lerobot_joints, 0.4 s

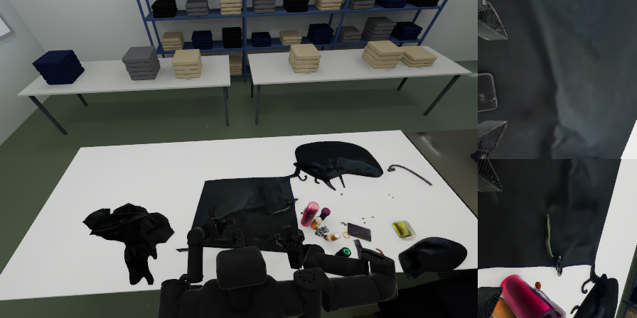R joints -53 -88 100 -143 -77 4 -64, 362 -307 162, 75 -15 -64, 3 -97 25, 108. L joints -11 0 -3 -109 89 74 76, 456 73 114, 48 -22 -85, 11 -94 31, 99. Camera -72 -8 1350, 65 -2 -76, -6 -100 -2
{"right_j1.pos": -53.2, "right_j2.pos": -87.7, "right_j3.pos": 100.3, "right_j4.pos": -143.1, "right_j5.pos": -76.5, "right_j6.pos": 3.8, "right_j7.pos": -64.4, "right_grip.pos": 100, "left_j1.pos": -10.5, "left_j2.pos": 0.4, "left_j3.pos": -3.5, "left_j4.pos": -109.5, "left_j5.pos": 88.9, "left_j6.pos": 73.7, "left_j7.pos": 76.5, "left_grip.pos": 92}

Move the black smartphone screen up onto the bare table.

{"right_j1.pos": -49.9, "right_j2.pos": -87.4, "right_j3.pos": 102.9, "right_j4.pos": -135.4, "right_j5.pos": -71.7, "right_j6.pos": -14.5, "right_j7.pos": -66.7, "right_grip.pos": 100, "left_j1.pos": -11.7, "left_j2.pos": 1.1, "left_j3.pos": -13.2, "left_j4.pos": -102.5, "left_j5.pos": 98.2, "left_j6.pos": 64.2, "left_j7.pos": 89.7, "left_grip.pos": 91}
